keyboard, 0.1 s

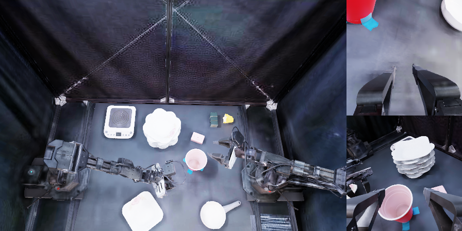R 208 1041 338, -84 42 34, 47 26 84, 61. L 38 1191 210, 69 72 -4, 22 -27 -94, 23. Camera 1243, 3 90 43, 100 -3 0

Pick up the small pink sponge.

R> a1 f1 w2 k3 e2 L> a8 r6 w8 k2 q2 l1 x1
